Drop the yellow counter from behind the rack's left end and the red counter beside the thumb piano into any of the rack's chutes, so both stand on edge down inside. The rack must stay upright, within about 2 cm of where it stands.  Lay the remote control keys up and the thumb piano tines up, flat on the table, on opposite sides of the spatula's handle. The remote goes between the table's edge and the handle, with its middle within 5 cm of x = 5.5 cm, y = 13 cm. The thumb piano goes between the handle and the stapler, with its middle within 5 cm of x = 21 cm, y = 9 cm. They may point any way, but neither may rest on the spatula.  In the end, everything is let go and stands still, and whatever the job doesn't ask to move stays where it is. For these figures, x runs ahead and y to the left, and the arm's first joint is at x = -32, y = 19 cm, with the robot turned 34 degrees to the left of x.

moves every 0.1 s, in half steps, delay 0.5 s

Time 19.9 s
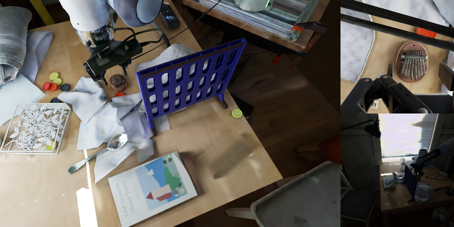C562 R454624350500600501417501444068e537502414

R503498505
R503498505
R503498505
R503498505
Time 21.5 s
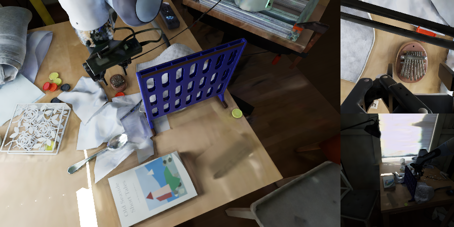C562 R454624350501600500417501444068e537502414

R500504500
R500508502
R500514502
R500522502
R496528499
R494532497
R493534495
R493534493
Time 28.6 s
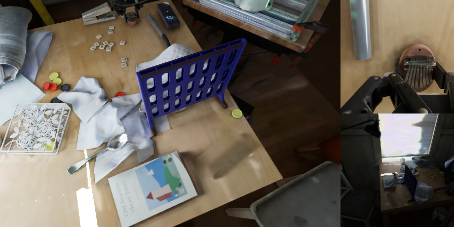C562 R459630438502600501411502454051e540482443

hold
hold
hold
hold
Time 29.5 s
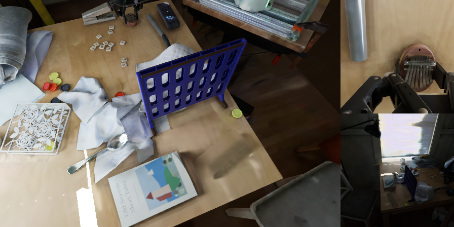C562 R458631437500600500412500453051e539482443

R504436501
R505402468500504500500
R509376437502508498500
R514388391503512496495
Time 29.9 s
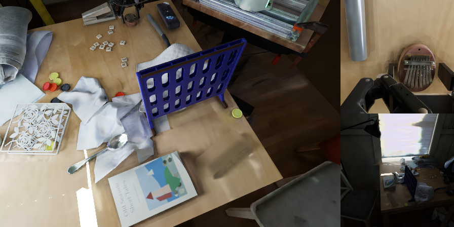C562 R458631437500600500412500453068e539482443

R517412359505516495495
R513446342505518495494
R509474342507520495500
R502488347509522495500
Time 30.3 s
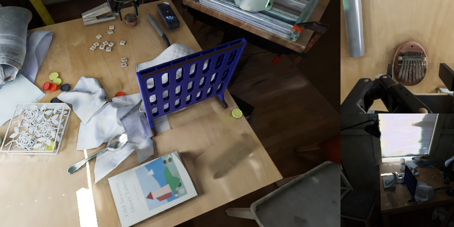C562 R456625435498600499412498453069e542480443

R494498348509522495500
R488504347508522497495
R484506344508522497495
R483506340508522497494
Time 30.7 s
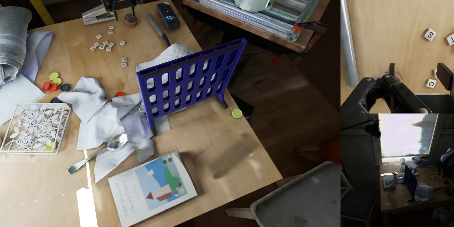C562 R458612413498600496409497459063e549476439

R483506338508522497500
R482508336508522497495
R482512334508522497500
R481536342508522497495
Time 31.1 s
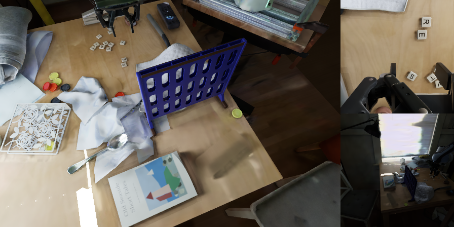C562 R459611391499600496406498466061e550478431

R481558352508522497500
R481586394507516497500
R482604433506512499500
R485582467506508499500
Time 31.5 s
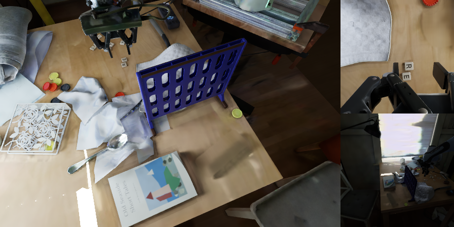C562 R459611363499600497403498476053e548487419

R484552484506506501500
R484522486504506503500
R486504488502506502500
R487500490502506502500
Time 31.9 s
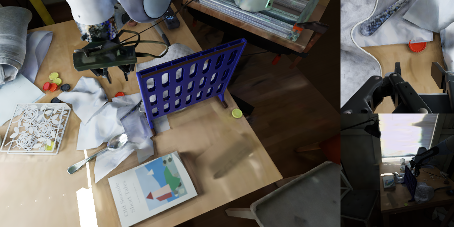C562 R459620343500600498402500483049e544499409

R489502492502506502500
R491504495502506502500
R491504493502506502500
R491502493504506503500
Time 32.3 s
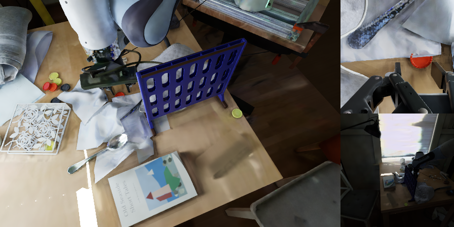C562 R458630341501600499401501483049e542508405

R491498493
R491498493
R493496495
R494498497
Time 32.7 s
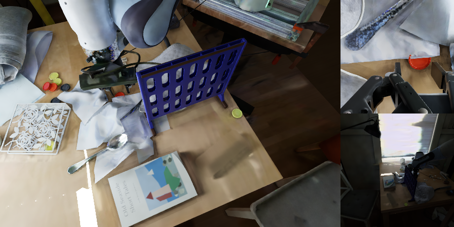C562 R458630341501600499401501484049e542509405

hold
hold
hold
R502498502
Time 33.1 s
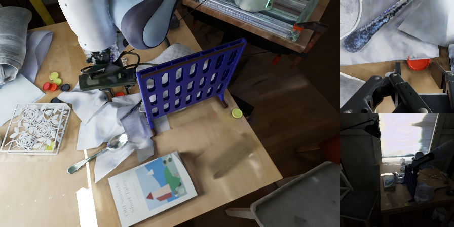C562 R457631340500600499401500485049e541509405

R501498504
R499498504
hold
hold
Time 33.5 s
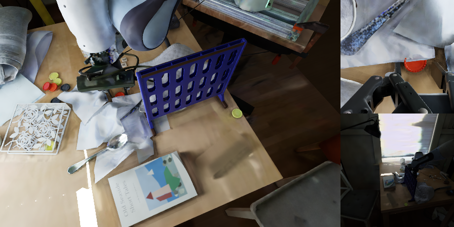C562 R456631340500600500401500487049e542510404

hold
hold
R500500498
R503500492
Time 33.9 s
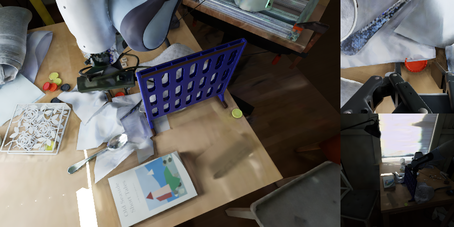C562 R457631340500600500401500487049e542510404

R504500488
R502502484
R503502482
R503504482
R502504488
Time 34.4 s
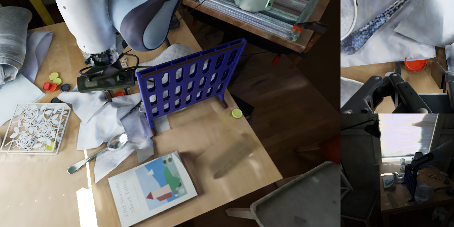C562 R457631340500600501401500486049e542510404

R499504492
R499504496
R498504498
R498504498
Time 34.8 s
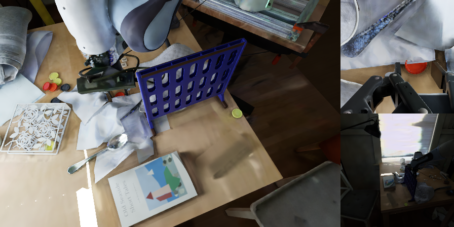C562 R457630339500600501401500486049e542511404

hold
hold
hold
hold
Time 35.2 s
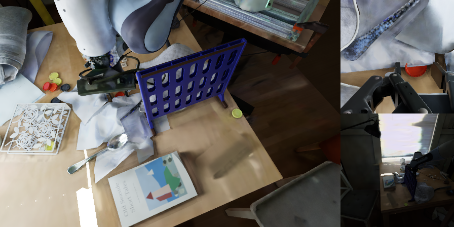C562 R457630338500600501401500486049e542512403

hold
hold
R502502500
hold
R502506500498500498493
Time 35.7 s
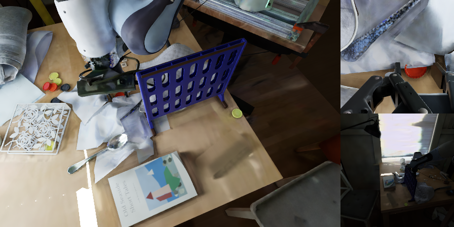C562 R457631337500600501401500486049e542512403

R500508500498500498493
R500508500498500498491
R498510500
R498510500498498500494
R498510500
R498510500498498500494
R498512502
R498510502
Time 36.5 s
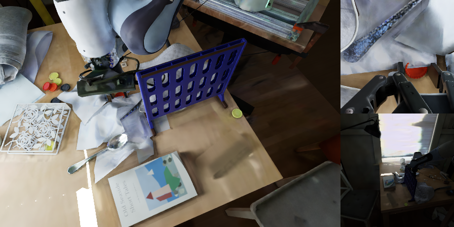C562 R457631337500600501401500486041e542512403

R498512502
R498512502
R498512502
R498510502
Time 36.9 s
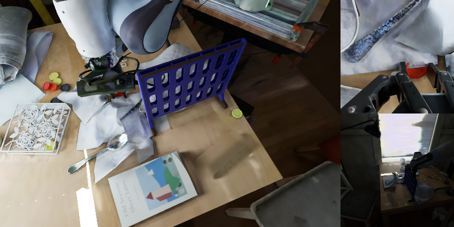C562 R457631337501600501401501486035e542512403

R498510502
R498510502
R498510502
R498510502
R498512502
R498512502
R498510502
R498512502
R498510502
R498510502
R498512502
R498512502
R498510502500498502488
R498510502500498502488
R498506502500498502469
R498502502500498502469
R497500508500498502469
R496500512
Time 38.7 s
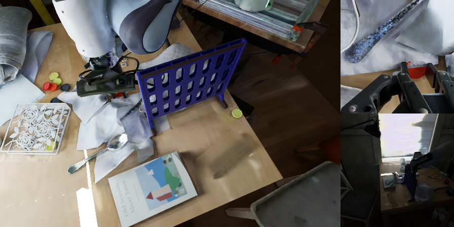C562 R457631337501600501401501487031e541512403

R493498521
R491496531
R491492537
R492488541
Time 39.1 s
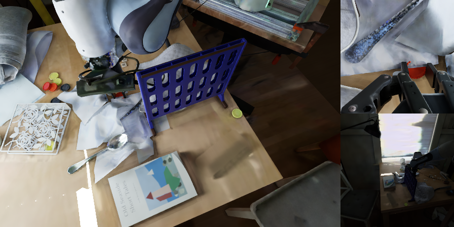C562 R457631337501600501401501487031e541512404

R498478538
R505468533
R511460524
R514454516
R514456512
R516462512
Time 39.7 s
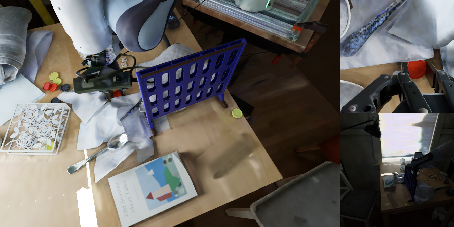C562 R455631340501600500401501487031e540512404

R518470513
R518474515
R518476513
R516476512
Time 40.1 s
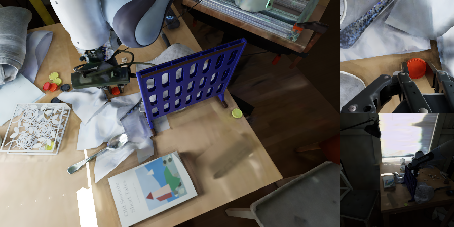C562 R454630342500600501401500487031e540511405

R517478511
R515486510
R513496510
R507506507
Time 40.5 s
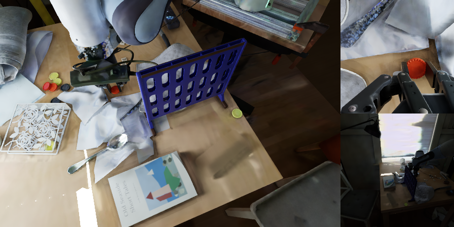C562 R454628342500600500401500487031e541509406

R502508502
R496508499
R495504495
R495502493
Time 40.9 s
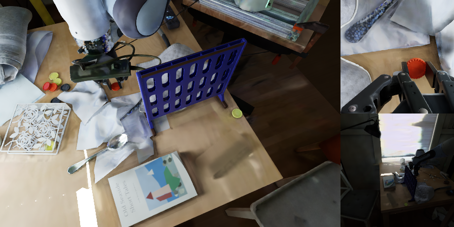C562 R455624343500600500401500486031e542506406

R495502493
R497502493
R497502493
R497502493
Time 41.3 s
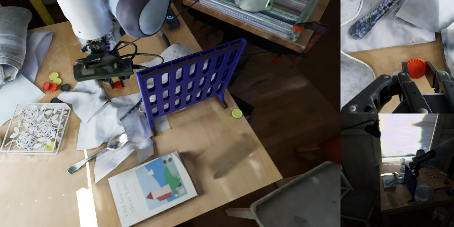C562 R456625344500600501401500486031e543505406

R497502495
R497502495
R497502495
R496504497
R496504497
R496504499
R498504500
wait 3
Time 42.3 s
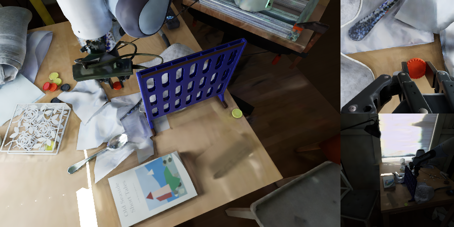C562 R456624344500600500401500486031e543505406

hold
hold
R502470500496500497490
R504440499494500497490
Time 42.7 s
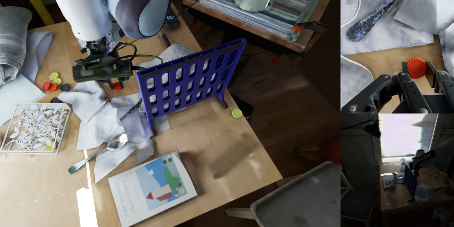C562 R456625343500600500401500486031e543506406

R515392494475498492490
R529350492456494485490
R543322496442492479490
R554310504436490479490
R566310508434490478490
R576318505434488478490
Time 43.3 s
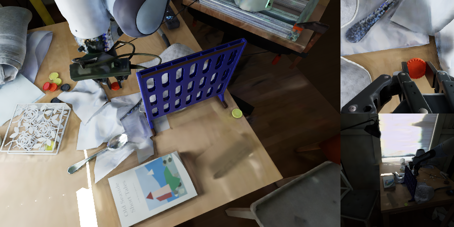C562 R454622342499600498401499486031e543504407

R585332498436488479490
R588342493436488479490
R595358484438488481490
R598368478438488481490
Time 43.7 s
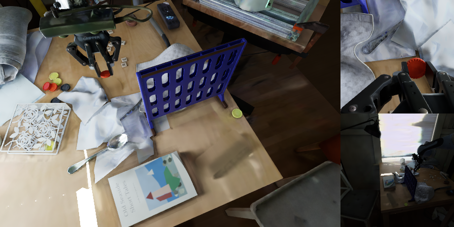C562 R454599337507595469402502483031e543492418

R608384469438488481490
R614394464438490481490
R628414454440490481490
R637430445440490481490
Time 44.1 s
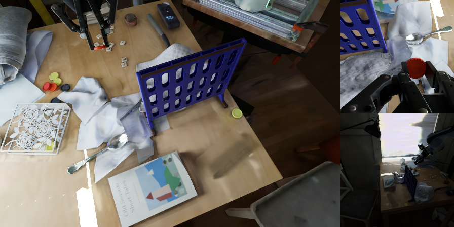C562 R461572334518576438403504476031e546481430

R639480450440490481490
R636522457442490481490
R606568479452492483490
R578594495462492484490
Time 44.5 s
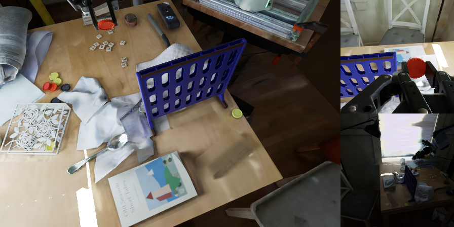C562 R470555327527551418405503470031e549477436

R546582505477494489490
R527560508489496492490
R519530507497496493490
R518508503
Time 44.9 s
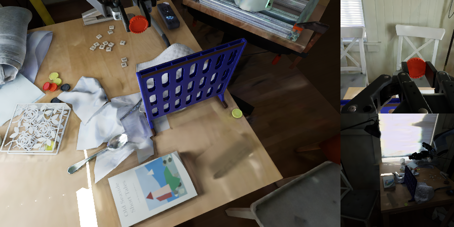C562 R489548316535514407406500465031e549476436

R518496501
R520498499
R520500501
R520500501501496496490
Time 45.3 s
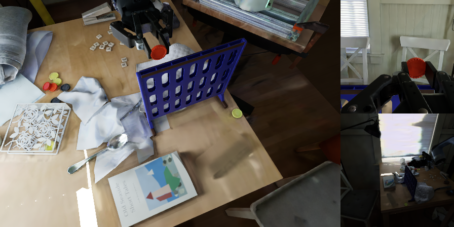C562 R495561316536501407407499464031e542483434

R520500503501496496490
R520502503501496494490
R518502503503496496490
R516504504
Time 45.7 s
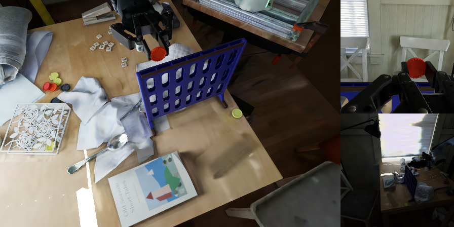C562 R495562316536500407407498464031e542483434

R511504508
R509504507
R507502507
R505498505
R504496503
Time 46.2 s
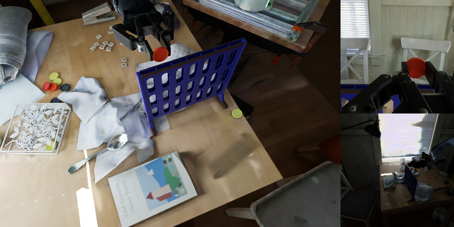C562 R496561315537499407407498463031e542483434

R502496502
R502496500
R500496500
R500496500
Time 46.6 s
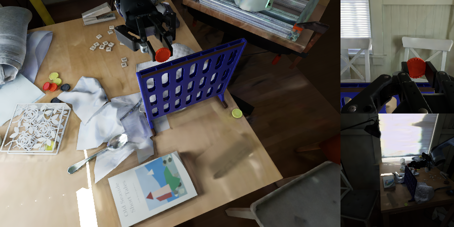C562 R497562316538500407407500462031e541483434

hold
hold
hold
hold
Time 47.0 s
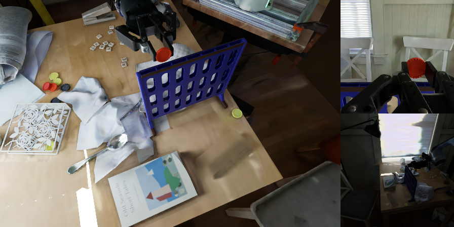C562 R497562316538500408408500462031e541483434

hold
hold
hold
hold
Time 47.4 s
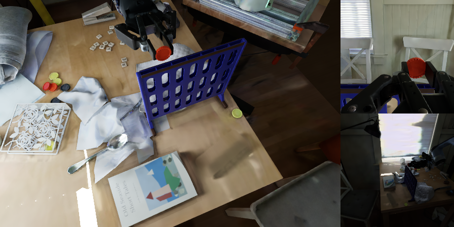C562 R497562316538500408408500462031e542483434

R500506502
R500512502
R500516502
R498520502
R496520501
R494522501
R494520499
R494520497
R495518495
R493518493
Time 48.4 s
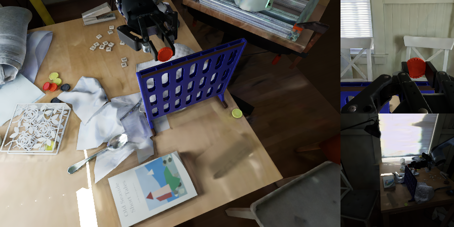C562 R498563316538500408408501462031e542483434

R493520493
R493520491
R493520491
R493520491
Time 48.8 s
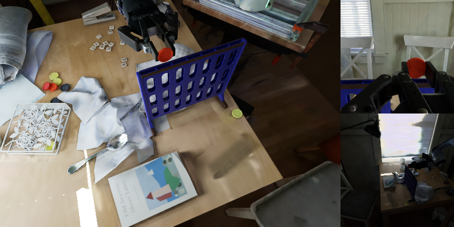C562 R498564317538501408408502462031e542483434

R493520491
R494518489
R494516489
R494510489
R493508491
R495508493
R497504495
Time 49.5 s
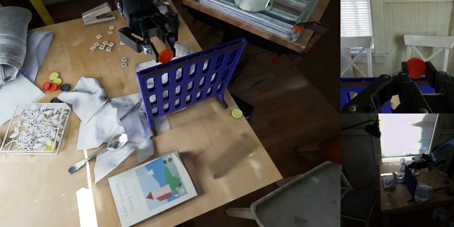C562 R498565317538501408408501462031e541483434

R496498497
R498496500
R500496502
R500496502
